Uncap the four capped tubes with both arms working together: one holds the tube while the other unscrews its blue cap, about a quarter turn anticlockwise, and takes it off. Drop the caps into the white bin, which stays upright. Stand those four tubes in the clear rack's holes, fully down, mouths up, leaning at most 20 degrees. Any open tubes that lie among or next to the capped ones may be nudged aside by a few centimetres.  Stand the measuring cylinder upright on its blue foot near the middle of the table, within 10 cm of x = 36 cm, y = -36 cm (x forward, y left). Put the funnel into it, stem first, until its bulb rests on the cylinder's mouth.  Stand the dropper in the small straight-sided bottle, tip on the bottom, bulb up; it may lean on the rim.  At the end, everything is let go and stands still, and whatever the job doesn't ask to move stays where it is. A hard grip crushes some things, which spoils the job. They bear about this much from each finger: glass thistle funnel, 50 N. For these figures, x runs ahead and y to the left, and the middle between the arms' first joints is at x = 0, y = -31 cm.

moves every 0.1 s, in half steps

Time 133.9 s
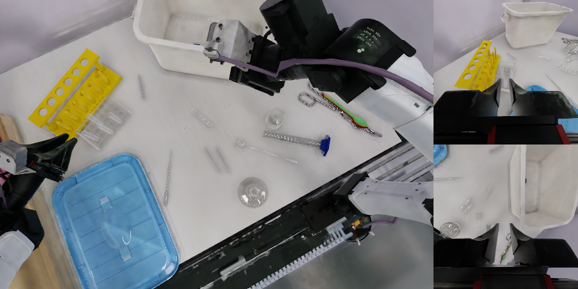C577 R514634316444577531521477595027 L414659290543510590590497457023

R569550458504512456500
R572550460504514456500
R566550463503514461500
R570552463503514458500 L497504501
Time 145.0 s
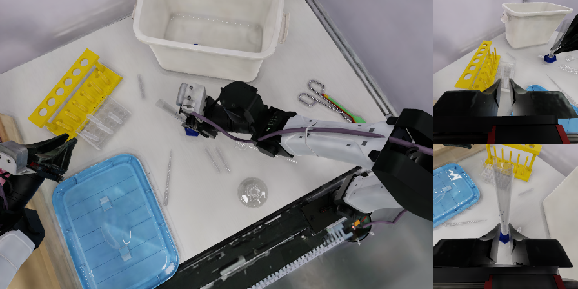C577 R477668303409536519520498598018 L414659290543509590590498457023

R410436526505482562490
R409430528506482563490
R427420521509486555490
R438416516510488549490
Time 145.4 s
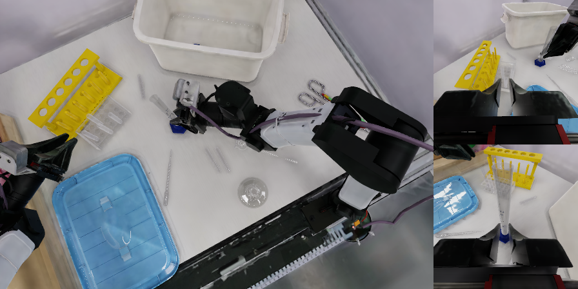C577 R469673307404524515517504599018 L414659290543509590590498457023

R451424510511490543490
R456440510510490535490
R463452509509492530490
R471452507509492525490
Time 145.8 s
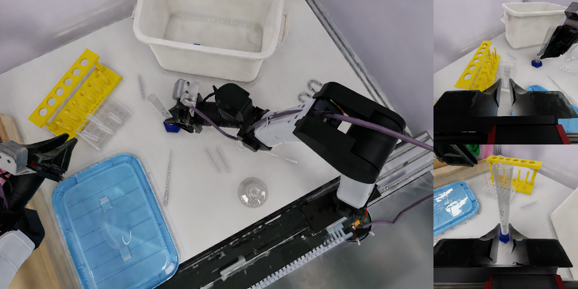C577 R466673307402516514515504599018 L414659290543509590590498457023

R471446507509494525490
R475450504508494523490
R475456504508494523490
R477462504507494520490
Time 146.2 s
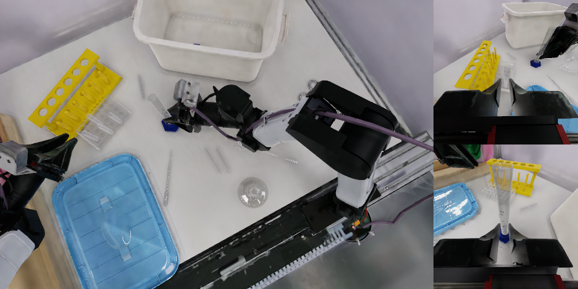C577 R465673308402513514514503599018 L414659290543509590590498457023

R478462502506494517490
R480462503505494516490
R481462501504494514490
R481462501504494514490
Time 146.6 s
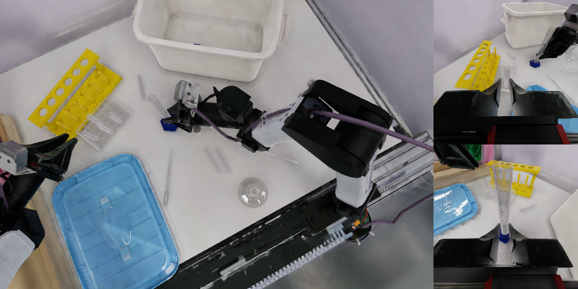C577 R465673308402511514514502599018 L414659290543509590590498457023

R483460502504494514490
R483462502504494514490
R483462502504496514490
R486466504503496511490
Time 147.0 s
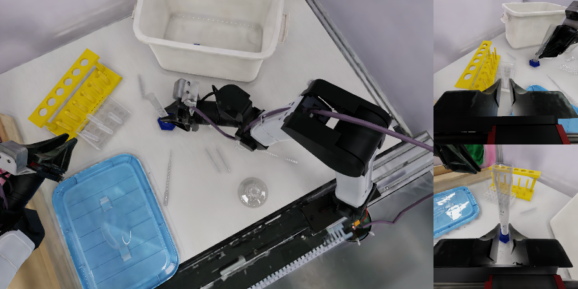C577 R463671308401508512512503599018 L414659290543509590590498457023

R492476502502498508490
R497488501
R500496500
hold
